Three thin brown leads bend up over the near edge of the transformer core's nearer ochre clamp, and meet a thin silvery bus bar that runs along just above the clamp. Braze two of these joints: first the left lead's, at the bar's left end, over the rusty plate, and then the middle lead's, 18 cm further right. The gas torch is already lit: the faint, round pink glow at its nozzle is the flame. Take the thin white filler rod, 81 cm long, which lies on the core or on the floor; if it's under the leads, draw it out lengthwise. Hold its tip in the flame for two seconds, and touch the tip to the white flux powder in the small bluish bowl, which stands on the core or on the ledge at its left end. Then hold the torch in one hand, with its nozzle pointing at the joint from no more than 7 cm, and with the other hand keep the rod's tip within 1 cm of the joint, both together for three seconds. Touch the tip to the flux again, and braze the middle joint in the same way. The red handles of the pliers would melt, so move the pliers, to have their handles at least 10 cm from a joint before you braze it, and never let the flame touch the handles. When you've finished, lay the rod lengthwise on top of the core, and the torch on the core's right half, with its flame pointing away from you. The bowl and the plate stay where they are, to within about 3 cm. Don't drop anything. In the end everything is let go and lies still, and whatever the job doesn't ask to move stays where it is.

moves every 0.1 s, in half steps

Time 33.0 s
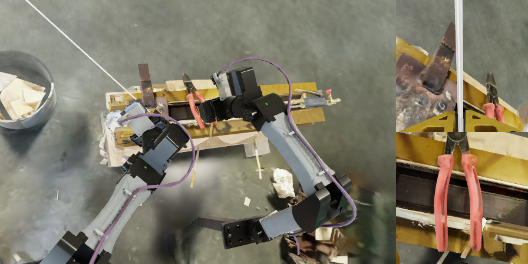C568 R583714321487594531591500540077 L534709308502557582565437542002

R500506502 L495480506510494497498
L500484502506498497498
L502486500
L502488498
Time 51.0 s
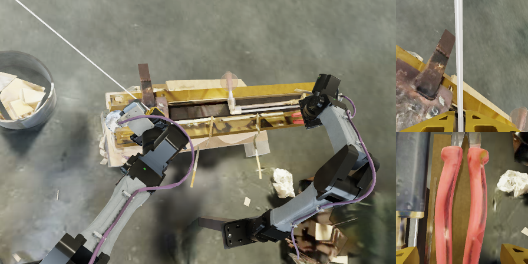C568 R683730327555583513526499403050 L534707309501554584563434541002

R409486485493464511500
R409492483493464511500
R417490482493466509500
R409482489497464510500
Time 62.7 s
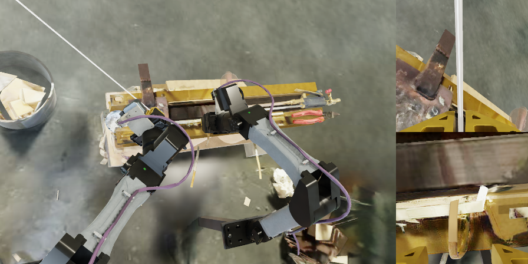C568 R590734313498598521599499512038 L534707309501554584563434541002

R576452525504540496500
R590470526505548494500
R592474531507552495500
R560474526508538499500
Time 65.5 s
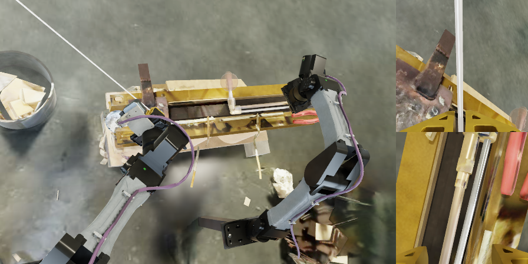C568 R661725337537591517542500409038 L534707309501554584563434541002

R546508506498526498500
R540510500496524498500
R534510499494522497500
R534510505496522498500
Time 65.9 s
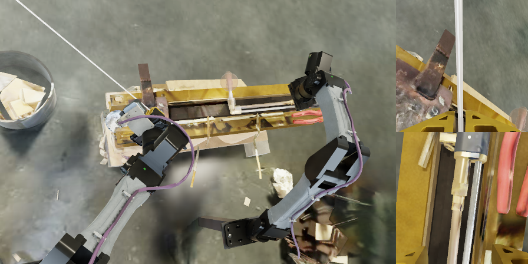C568 R666725339539591514532501405038 L534707309501554584563434541002

R532510503496520498500
R530512499496518498500
R528510499496516498500
R528510501496516498500
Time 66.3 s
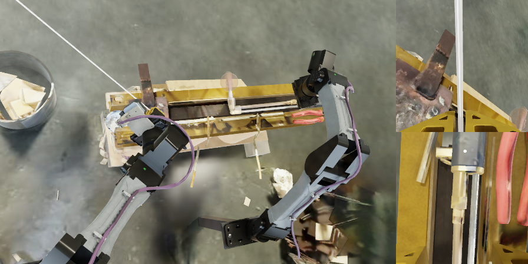C568 R669725340541590512526502403038 L534707309501554584563434541002

R528512501494516499500
R524512500494514499500
R516514496494510499500
R511514491494508499500
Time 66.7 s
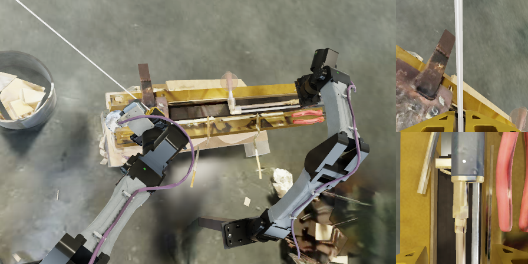C568 R672725341541590511522502403038 L534707309501554584563434541002

R509512493494506499500
R509512493494506499500
R509512493494506499500
R509512495494504499500
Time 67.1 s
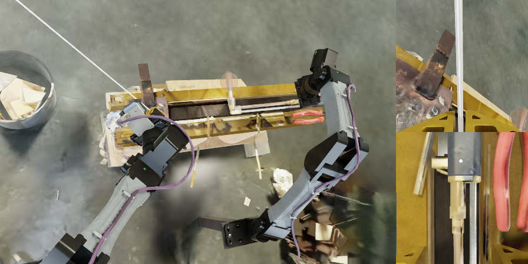C568 R672725340541591509521501402038 L534707309501554584563434541002

R508508497
R504504498
hold
hold
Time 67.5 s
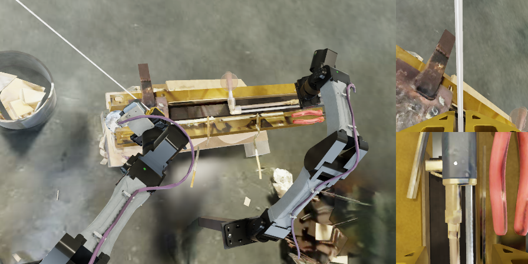C568 R673726340542591507520499402038 L534707309501554584563434541002

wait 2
R492524499
R486546499500502500500
R480566496
R480572498
R482564504
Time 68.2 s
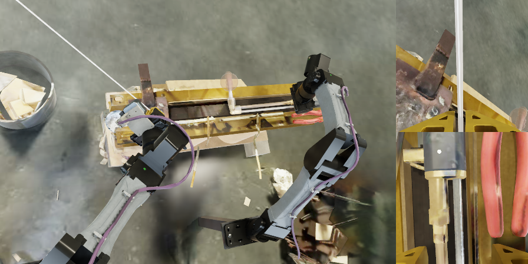C568 R672734337541591503517496402038 L534707309501554584563434541002

R481552510506500499500
R483542512506500499500
R485538511506500499500
R487534507
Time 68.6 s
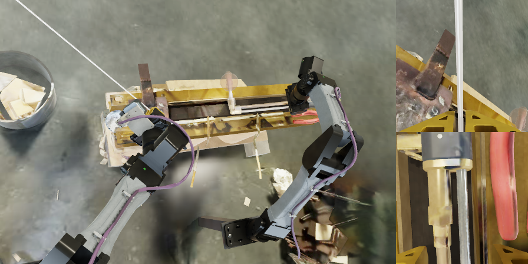C568 R671738338542591504517497401038 L534707309501554584563434541002

R487534505
R487534505
R486534505
R486536503
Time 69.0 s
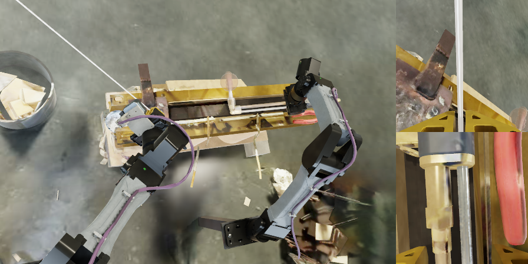C568 R671741338542591505516498401038 L534707309501554584563434541002

R486530503
R488524503
R488518501
R488516501
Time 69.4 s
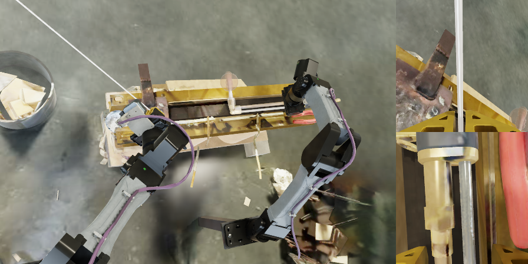C568 R670743338542590505516498401038 L534707309501554584563434541002

R490512501
R492508501
R494508501
R494508501
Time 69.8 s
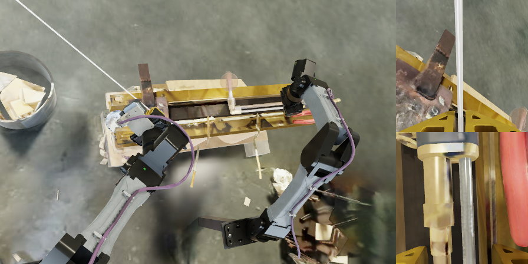C568 R670744338544590505517497401038 L534707309501554584563434541002

R494506501
R494506501
R494506501
R494506501
R494508501
R494506501
R494506501
R494506501502498504461
R494506501502498504461
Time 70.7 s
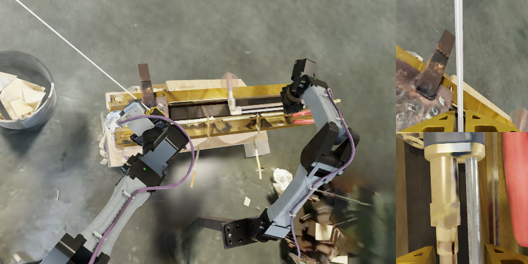C568 R670744338544589506517498401028 L534707309501554584563434541002

R492504497499500506472
R492504495499500506472
R492504495499500506472
R492482501
R491462507
R491422511
R491384515
R490348517
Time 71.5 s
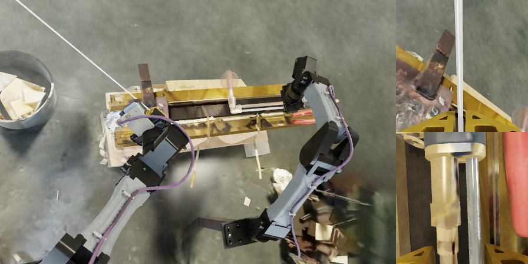C568 R669743339541591503517496402029 L534707309501554584563434541002

R499356516506498497490
R504334518511498491490
R506356517513496489490
R480370502511488487490
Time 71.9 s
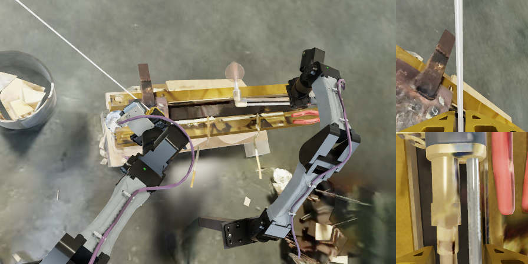C568 R667733339537593500516493402029 L534707309501554584563434541002

R457390488510480483490
R450396481508476481490
R442384474510472481490
R438372478516470481490
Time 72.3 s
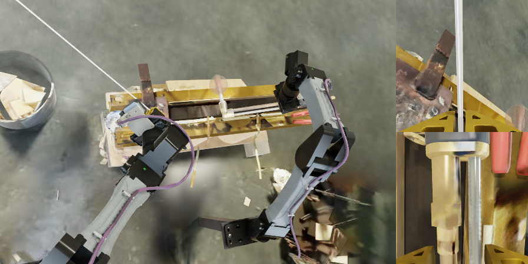C568 R656736334539592496526485405029 L534707309501554584563434541002

R451366485520472480490
R453366490522472480490
R455368492524472478490
R468370495524476476490
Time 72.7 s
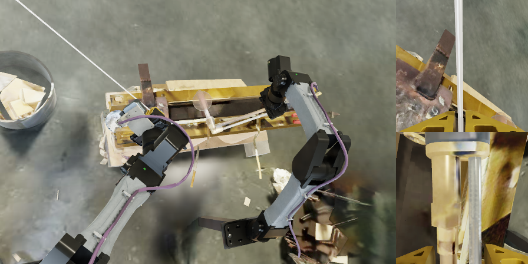C568 R643734328539592498540481410029 L534707309501554584563434541002

R465370491524476476490
R463370490523474474490
R473374489523478474490
R469374487523476472490
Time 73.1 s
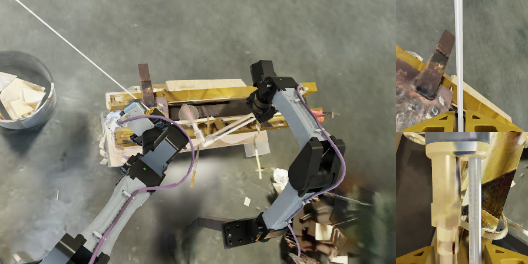C568 R630733324540591502552479417029 L534707309501554584563434541002

R473376483523478472490
R480378482521478472490
R499380494522486476490
R508382497522490476490
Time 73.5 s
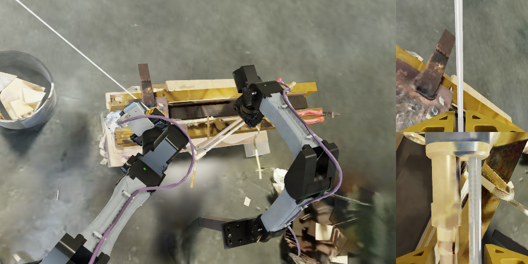C568 R620732320542591507561477424029 L534707309501554584563434541002

R513384495522492476490
R515384491522492476490
R517384492520492476490
R515384493522492478490
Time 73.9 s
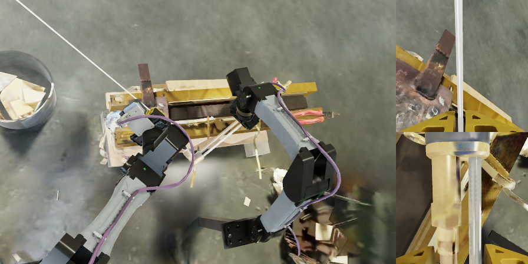C568 R617731318543590508564475427029 L534707309501554584563434541002

R518386498522494480490
R522386498522496480490
R524388498522496478490
R522388498522496478490
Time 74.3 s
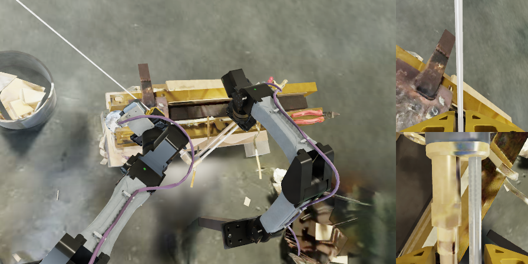C568 R614731317544590508566474429029 L534707309501554584563434541002

R524388500524496480490
R530388503524498480490
R536388503524500480490
R538388506524500480490
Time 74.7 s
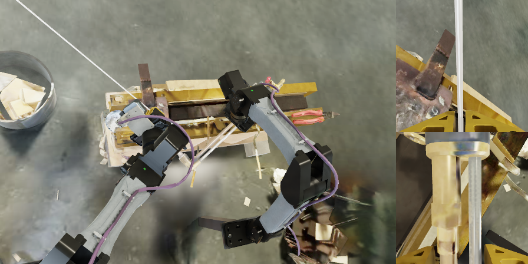C568 R613731316544589509567474431029 L534707309501554584563434541002

R538388506524500480490
R538388506524500482490
R535394507524500482490
R531408509522500484490
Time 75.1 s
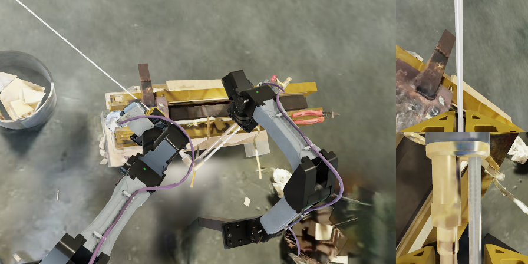C568 R615724315546588512566474430029 L534707309501554584563434541002

R527428513517500486490
R519452514515500489490
R513474513511500493490
R507490511507500495490
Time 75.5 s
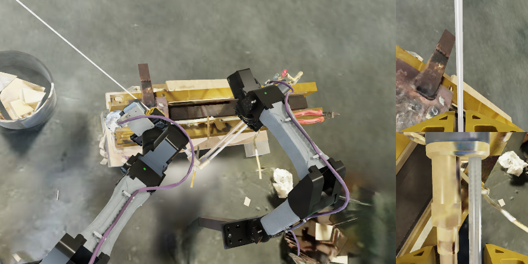C568 R617717316551585517565475428028 L534707309501554584563434541002

R503498508
R499500506
R499502506
R497502506
R497502506
R497502506
R497502506
R498502504
R498502504
R500502504
R500502504
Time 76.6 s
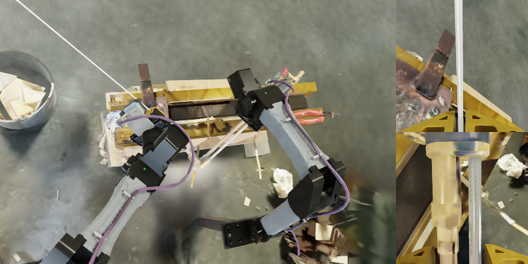C568 R618716317551584518565475428029 L534707309501554584563434541002

R500502504
R498502502
hold
hold
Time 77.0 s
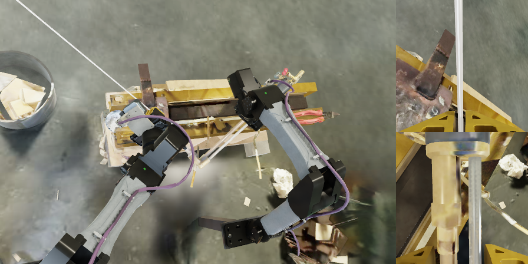C568 R618716317551584518565476428028 L534707309501554584563434541002

hold
hold
hold
hold
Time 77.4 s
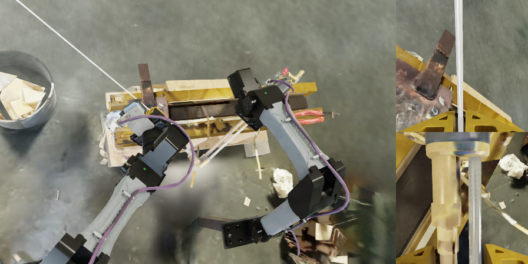C568 R618716317551584518565476428029 L534707309501554584563434541002

hold
hold
hold
hold
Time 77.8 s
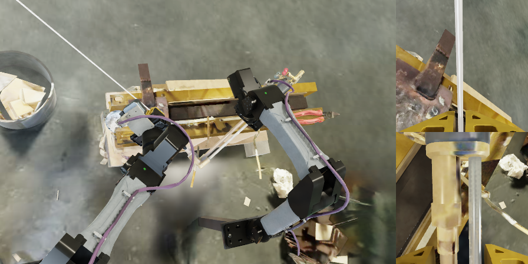C568 R618716317551584518565476428029 L534707309501554584563434541002

hold
hold
hold
hold
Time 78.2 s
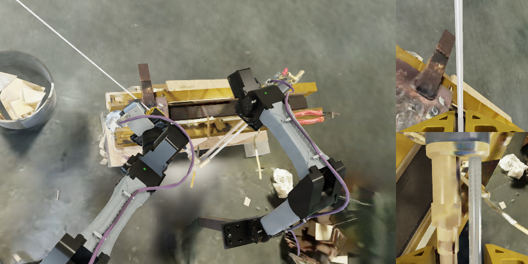C568 R618716317551584518565476428029 L534707309501554584563434541002

hold
hold
hold
hold
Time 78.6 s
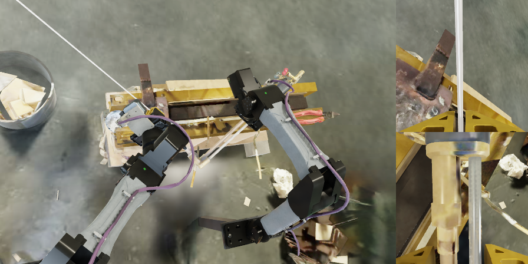C568 R618716317551584518565476428029 L534707309501554584563434541002

L473506510
L444512519
L430516524
R493514511494500497490 L417512526
R484526523488500495490 L427500529506506499498
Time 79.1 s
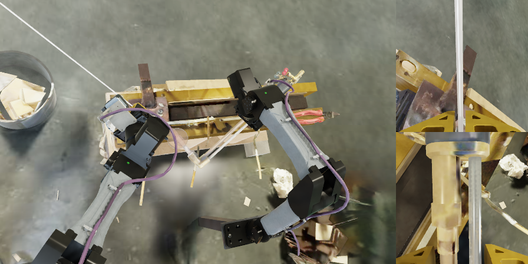C568 R617716318551584518565476428029 L521712312497556583563437545002

R477536530485500491490 L437494528508510497498
R473548528479498488490 L437496528508510497498
R475550514475498488490 L435498528508512499498
R480544504473498487490 L439498528508512499498
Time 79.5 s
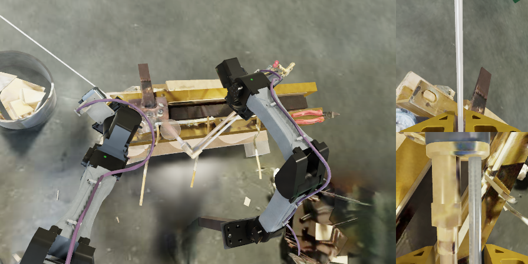C568 R613722325553583516564473429029 L510714316497556583562437546002

R486538497475498488490 L439498528508512499498
R493534493479498490490 L439504530508512499498
R497530486479500490490 L451510526506512499498
R498532484481500490490 L460530522506512499498
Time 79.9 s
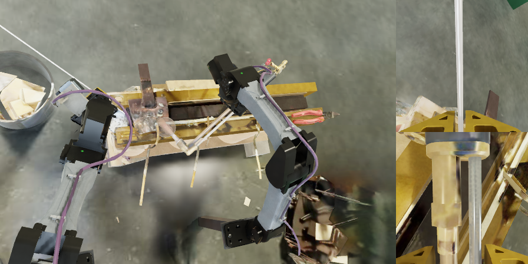C568 R610727329555583513564469430029 L496714320497554584562435544002

R498536484483500490490 L470554519504512498498
R496540484483498492490 L485582513500512500498
R495542487485498493490 L495598508500510500498
R495532489486498495490 L505590507502510500498
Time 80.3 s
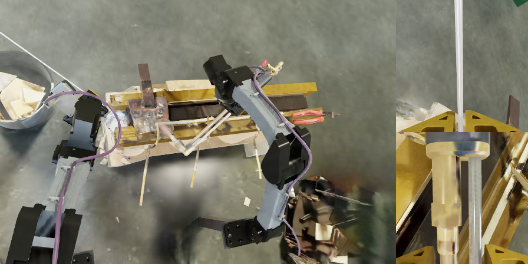C568 R609731329556582511564465431029 L492726321498556583563436545002

R497524490488498495490 L507574507506508499498
R499514488490500495490 L505554509508508499498
R499512486490500495490 L505530511510506499498
R499512486490500495490 L503528508508506499498
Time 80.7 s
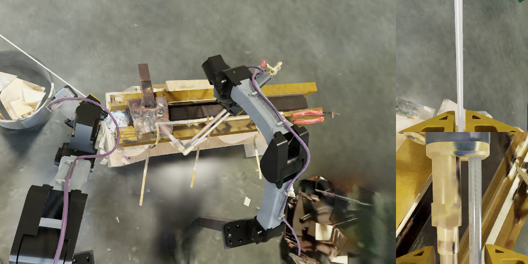C568 R609732329556582511563466431029 L492734322499555584563435543002

R499512486488498495490 L503530506506506499498
R501512484488498495490 L502538502504506500498
R503508484488498495490 L502542498
R507504485490500495490 L500532498
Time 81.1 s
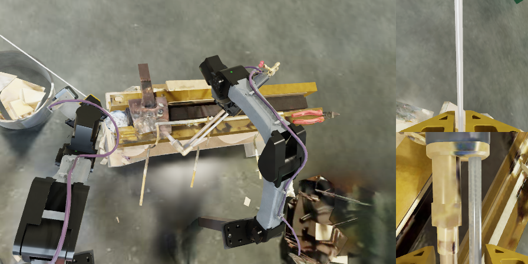C568 R608733329557582510564465431029 L492736322499554584563435542002

R507502487492500497490 L500528498
R505500490494500497490 L500528498
R503500492 L500534496
R502500496 L501538494
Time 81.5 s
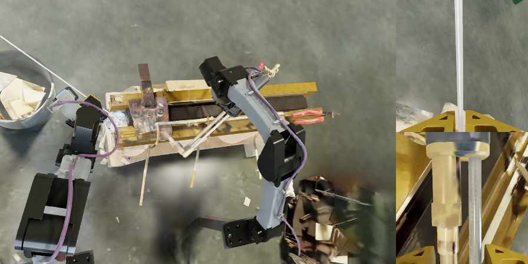C568 R609733328558581508563462433029 L493738323499552585563434541002

L500532496
L500524496
L500520496
L500522496
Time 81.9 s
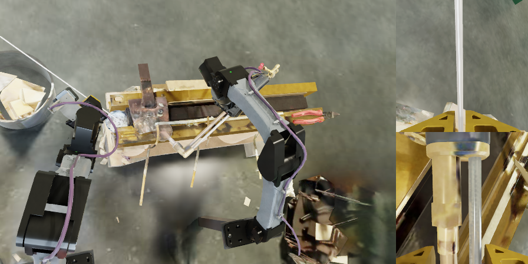C568 R609734328558581507563461433029 L493739323500552585563434541002

L501522494
L501522494
L499520494
L499520492
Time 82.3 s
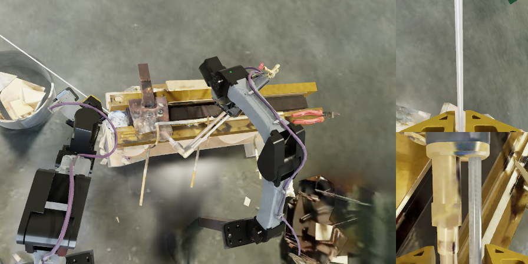C568 R609734328558581507563461433029 L493740323502550586563432538002

L499520492494502501498
L499518490494500501498
L499518490492500503498
L497518490492500503498
